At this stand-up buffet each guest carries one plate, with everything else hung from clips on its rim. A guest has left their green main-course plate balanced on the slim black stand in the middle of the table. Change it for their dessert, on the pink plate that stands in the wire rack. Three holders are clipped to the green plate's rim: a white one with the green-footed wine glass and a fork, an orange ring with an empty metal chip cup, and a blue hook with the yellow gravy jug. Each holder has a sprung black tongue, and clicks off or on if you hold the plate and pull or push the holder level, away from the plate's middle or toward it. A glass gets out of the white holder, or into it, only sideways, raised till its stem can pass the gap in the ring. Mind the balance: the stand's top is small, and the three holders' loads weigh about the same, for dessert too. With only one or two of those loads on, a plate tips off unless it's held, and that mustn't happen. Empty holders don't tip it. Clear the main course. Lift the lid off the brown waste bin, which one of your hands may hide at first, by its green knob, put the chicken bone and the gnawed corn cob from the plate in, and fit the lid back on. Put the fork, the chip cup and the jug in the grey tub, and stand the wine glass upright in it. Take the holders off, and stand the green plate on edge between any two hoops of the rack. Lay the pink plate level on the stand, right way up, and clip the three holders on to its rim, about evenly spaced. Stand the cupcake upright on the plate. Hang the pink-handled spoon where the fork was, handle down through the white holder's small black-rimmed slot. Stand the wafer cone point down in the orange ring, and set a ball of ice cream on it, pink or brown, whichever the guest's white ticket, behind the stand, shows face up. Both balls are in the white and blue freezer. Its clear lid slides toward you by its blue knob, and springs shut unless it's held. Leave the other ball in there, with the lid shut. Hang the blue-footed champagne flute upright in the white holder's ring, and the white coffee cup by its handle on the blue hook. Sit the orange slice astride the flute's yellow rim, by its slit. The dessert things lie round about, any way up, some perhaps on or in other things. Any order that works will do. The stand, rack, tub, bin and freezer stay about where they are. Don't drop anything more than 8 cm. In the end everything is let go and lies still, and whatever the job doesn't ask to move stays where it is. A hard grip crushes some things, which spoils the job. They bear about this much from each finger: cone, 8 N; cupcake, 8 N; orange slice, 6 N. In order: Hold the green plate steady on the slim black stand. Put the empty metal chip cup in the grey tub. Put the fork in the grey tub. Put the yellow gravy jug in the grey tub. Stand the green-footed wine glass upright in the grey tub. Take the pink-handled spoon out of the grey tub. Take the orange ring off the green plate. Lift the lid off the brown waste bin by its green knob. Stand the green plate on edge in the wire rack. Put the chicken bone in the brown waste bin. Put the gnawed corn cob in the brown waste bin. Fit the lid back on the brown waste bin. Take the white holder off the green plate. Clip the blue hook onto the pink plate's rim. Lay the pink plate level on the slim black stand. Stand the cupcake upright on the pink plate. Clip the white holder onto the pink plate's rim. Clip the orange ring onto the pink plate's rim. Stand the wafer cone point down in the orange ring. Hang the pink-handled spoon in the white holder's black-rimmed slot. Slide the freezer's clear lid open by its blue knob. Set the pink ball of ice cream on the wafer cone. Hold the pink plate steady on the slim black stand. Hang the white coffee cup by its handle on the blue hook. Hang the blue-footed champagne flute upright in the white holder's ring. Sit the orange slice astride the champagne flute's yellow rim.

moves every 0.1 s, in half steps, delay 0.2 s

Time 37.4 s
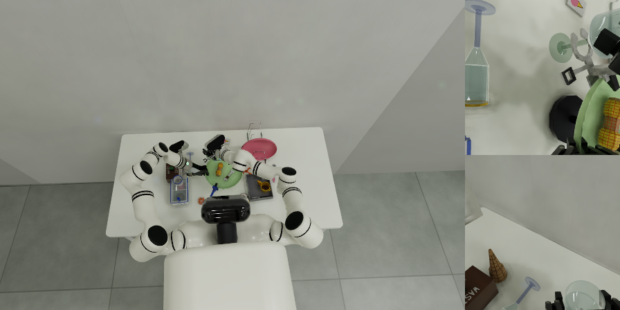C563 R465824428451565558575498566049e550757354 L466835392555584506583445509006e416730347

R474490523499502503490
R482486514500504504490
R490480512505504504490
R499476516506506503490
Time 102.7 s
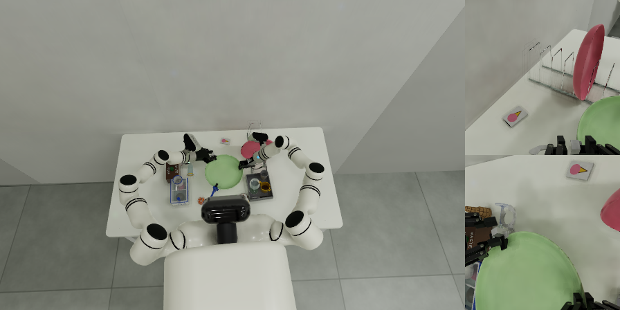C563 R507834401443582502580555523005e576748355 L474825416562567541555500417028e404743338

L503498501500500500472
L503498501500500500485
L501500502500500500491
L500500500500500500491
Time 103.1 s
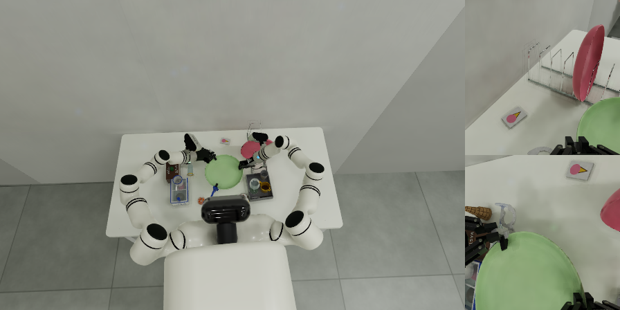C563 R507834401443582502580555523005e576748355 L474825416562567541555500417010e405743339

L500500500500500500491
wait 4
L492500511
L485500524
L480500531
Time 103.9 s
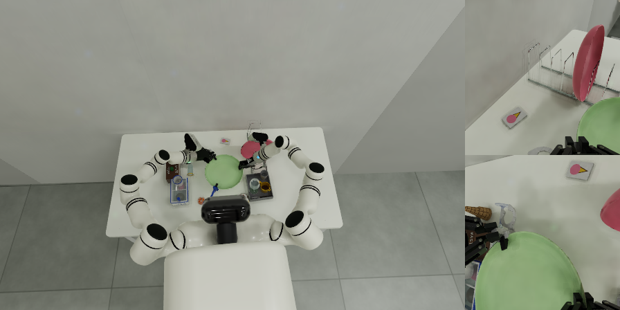C563 R507834401443582502580555523005e576748355 L474825417562567541555500416010e406744339

L475500534
L489496517499498498491
L496492509499496498491
L490488503499492498491
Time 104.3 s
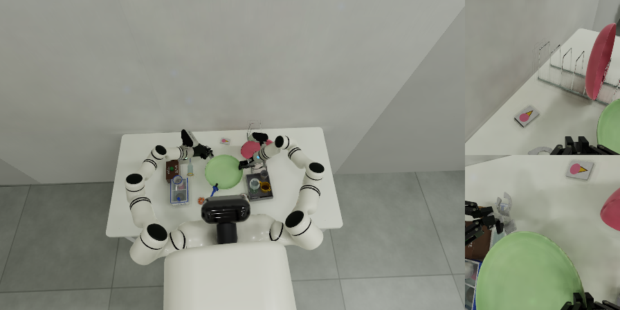C563 R507834401444583502580555523005e576748355 L469825422562567542556500417010e409744340

L485486501500488500491
L468468490500470500491
L457448482500454500491
L439440475504448503491
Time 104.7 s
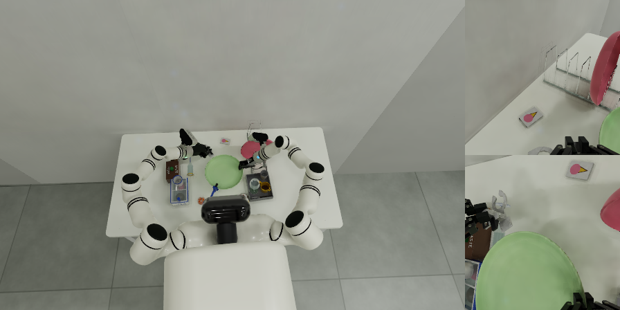C563 R507834401444582502580555523005e576748355 L468821422557566548567497426010e405736340

L435436476505444504491
L427450469506444506491
L421462462508442507491
L413492447508444507491
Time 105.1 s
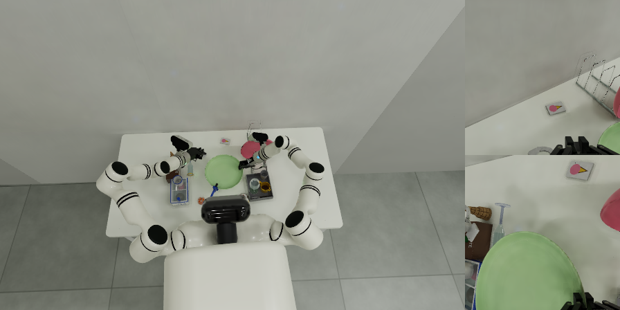C563 R507834401444582502580555523005e576748355 L455810415532566568591498458010e402716340

L411512439508448507491
L410528432506450508491e519556519
L412534431506454508491e518574517
L413538430506456508491
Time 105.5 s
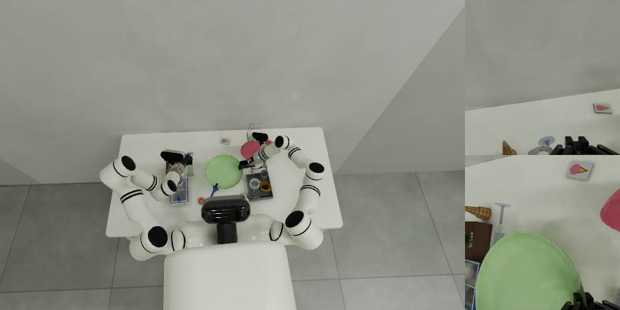C563 R507834401444582502580555523005e576748355 L436811404499562578600504497010e408716343

L413538430506454508491
L419540428506452506491
L421542428506450506491
L431552426503446501491
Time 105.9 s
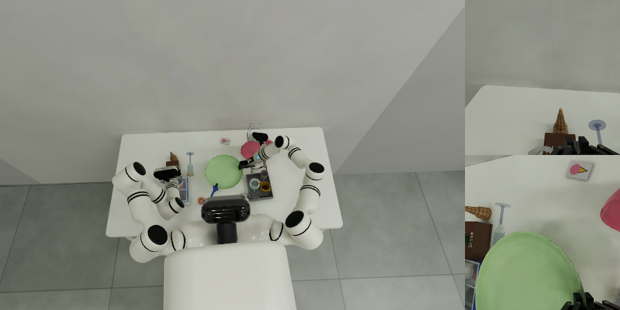C563 R507834401444582502580555523005e576748355 L418817390470557577595508531010e411733344

L445560425500444496491
L464566431500442491491
L477570435498442488491
L489574436496444484491
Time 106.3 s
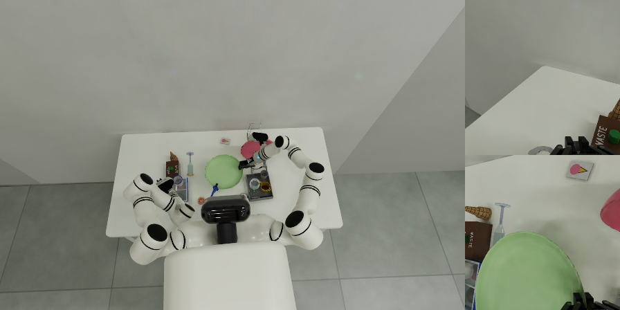C563 R507834401443582502580555523005e576748355 L405828376442556559574506567010e414749341

L492574438498444483491
L499558455498460488491
L503540471498476492491
L501534486500488496491e505522484
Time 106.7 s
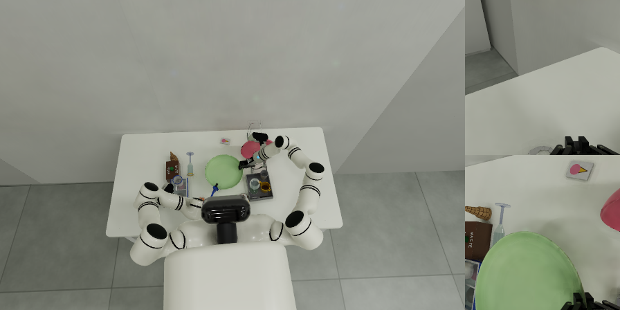C563 R507834401443582502580555523005e576748355 L403842365431563535545500589010e418759336

L501534493e504522482
L502530495
L503524496
L502514499
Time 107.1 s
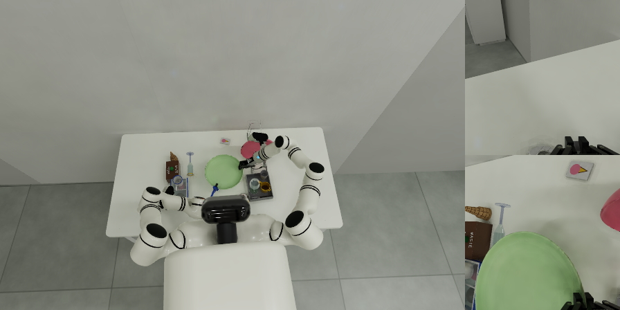C563 R507834401443582502580555523005e576748355 L402848364430564531540499591010e420763334

L502506499
hold
hold
hold
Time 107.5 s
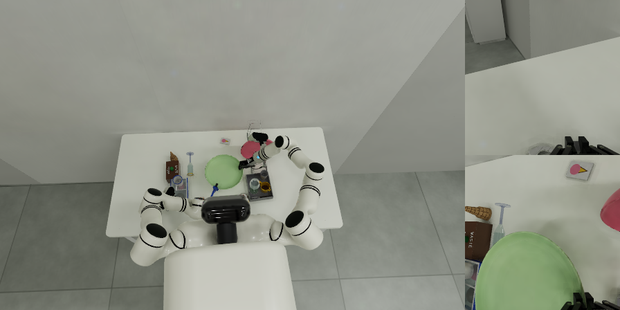C563 R507834401443582502580555523005e576748355 L403849364430564531541500591010e420764333

hold
L499500498499500498514
L500500500499500498509
L500500500500500500506
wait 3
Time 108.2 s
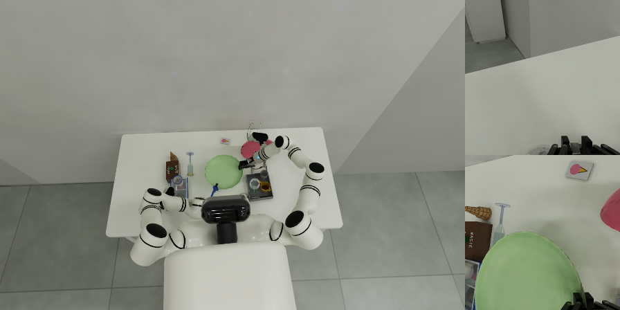C563 R507834401443582502580555523005e576748355 L403850363430565531541500591018e420764333

L512486493
L527474488
L541466487
L544464488
L543468495496498497500
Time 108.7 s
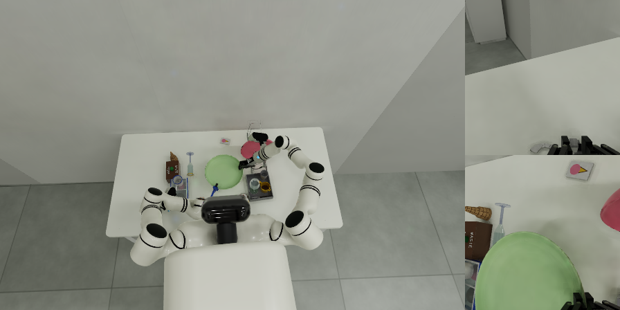C563 R507834401443582502580555523005e576748355 L407845361430564531540500591018e422763334

L541474501
L561462513496498493505
L584450517494498489505
L594446520496498488500
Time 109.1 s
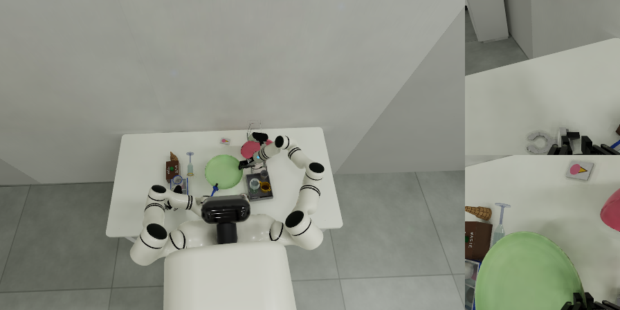C563 R507834401443582502580555523005e576748355 L417838361431567528539501592020e428761338

L596450515495500491500e570458533
L596450515496502493500e575452530
L599450516498504492500
L599452511498504492500
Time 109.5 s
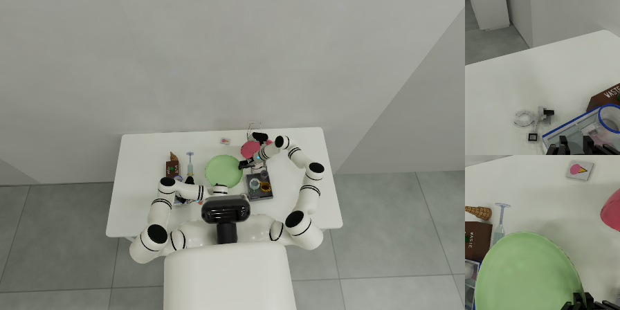C563 R507834401443582502580555523005e576748355 L436828365436572525538502592023e440754343

L598452509497504495500
L599454507496502493505e581444503
L599458504497502490505e577438500
L604460504496504488500
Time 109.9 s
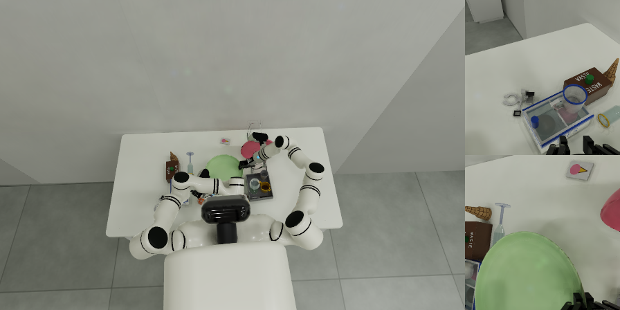C563 R507834401443582502580555523005e576748355 L456818366440576524540502592025e455746344

L606464500495504487500
L606470496493504483500
L607474493492504481500
L563484496494500489500e542464480
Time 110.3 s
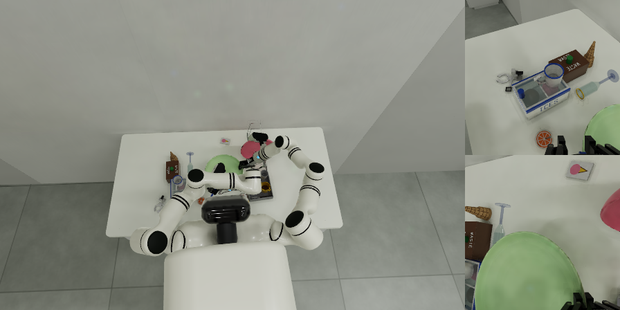C563 R507834401443582502580555523005e576748355 L477811367448583522542502591028e468736342

L521496498e517480493
hold
hold
hold
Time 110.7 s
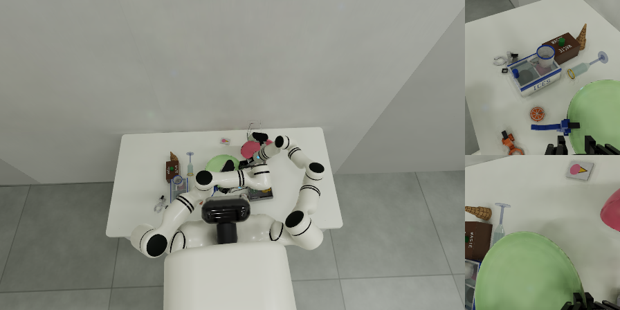C563 R507834401443582502580555523005e576748355 L485809366452586520542502591028e474731339

hold
L486522507501500502500
L473546512502498504500
L468554512
L472552511
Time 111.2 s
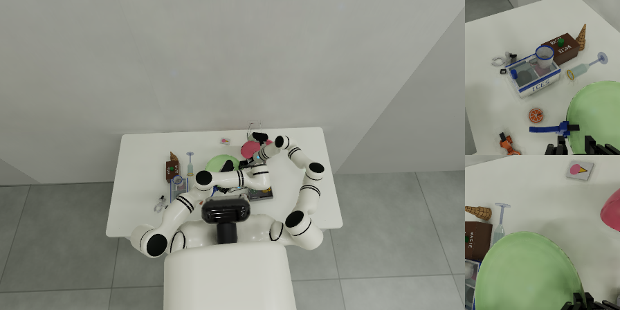C563 R507834401443582502580555523005e576748355 L482813368451585521542502591028e473734339

L473546510
L479540507e490510503
L482532505e495504503
L485526506
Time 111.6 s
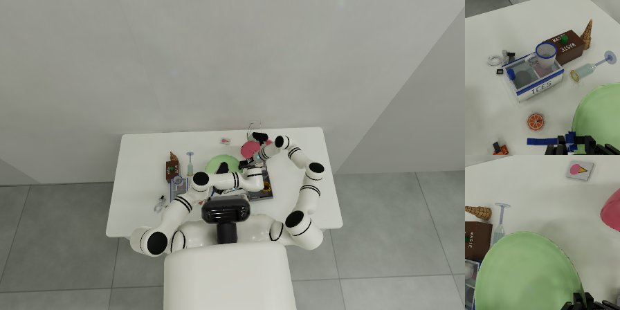C563 R507834401443582502580555523005e576748355 L477822370451585521541502591028e470738340

L492514502
L497504499
L499502498501500502473
L499502498501500502473
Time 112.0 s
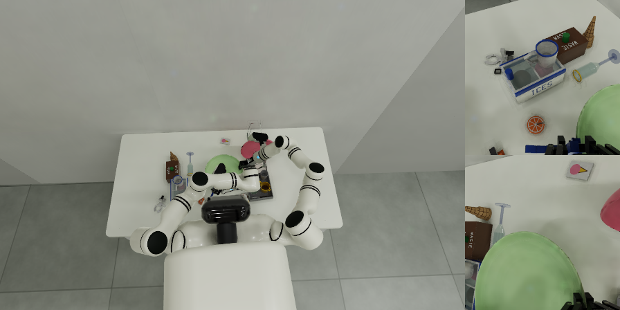C563 R507834401443582502580555523005e576748355 L475825371451585521541502591028e469739341

L500500500500500500485
L500500500500500500491
L500500500500500500491
L500500500500500500491
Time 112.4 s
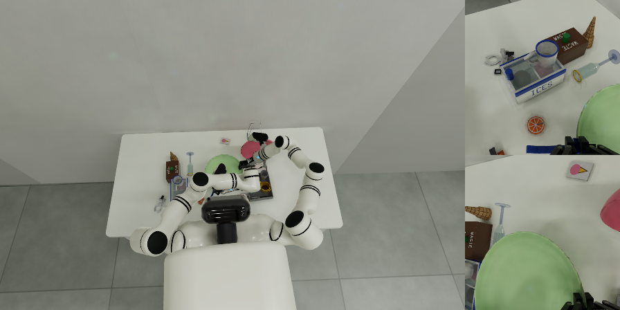C563 R507834401443582502580555523005e576748355 L475826371450584521541502591010e468739341

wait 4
L495500487
L489500474
L483500468
R501498506 L481502465
L484500474496504502491
L485494488496506505491e493482508
